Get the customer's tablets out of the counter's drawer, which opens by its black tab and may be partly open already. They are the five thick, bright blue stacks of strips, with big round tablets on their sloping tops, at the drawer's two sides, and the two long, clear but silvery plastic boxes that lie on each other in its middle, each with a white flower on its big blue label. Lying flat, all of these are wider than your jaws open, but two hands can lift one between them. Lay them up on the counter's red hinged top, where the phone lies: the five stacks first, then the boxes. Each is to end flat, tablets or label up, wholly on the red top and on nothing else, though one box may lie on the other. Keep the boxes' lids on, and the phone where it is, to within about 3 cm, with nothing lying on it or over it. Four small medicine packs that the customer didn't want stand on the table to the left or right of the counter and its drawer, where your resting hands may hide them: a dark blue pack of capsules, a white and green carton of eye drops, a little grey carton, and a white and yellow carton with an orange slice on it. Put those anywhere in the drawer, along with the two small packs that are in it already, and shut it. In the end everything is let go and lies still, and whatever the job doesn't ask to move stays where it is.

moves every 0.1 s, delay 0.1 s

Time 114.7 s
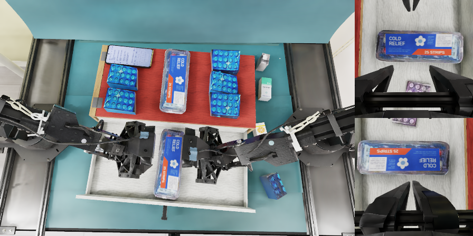C574 R513674267445584505507499600000 L483673273558581495491500400063

R503512491 L490519491501501505500
R502511491 L489519492502501505500
R502509494 L490517495501501505500
R502507496 L490516496501501504500
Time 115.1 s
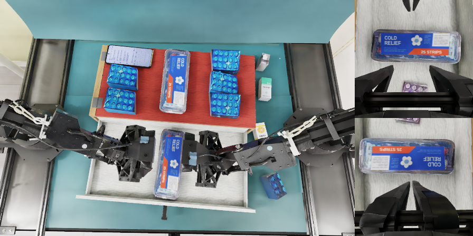C574 R513676265446584505507498600000 L482674270557582495491500400063

R502505497 L491514498501501504500
R502505498 L491514498501501504500
R502505498 L490515498501501505500
R502506497 L490515499502501505500
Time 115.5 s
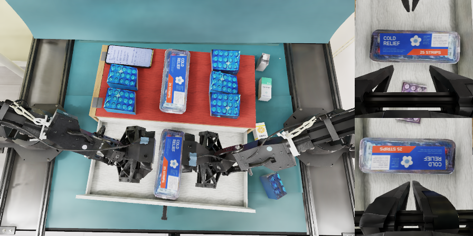C574 R513676265446584505507498600000 L482675270557582494491500400063

R502504498 L492511499501501504500
R501502499 L494507499
L497503500
R501502501 L499502500
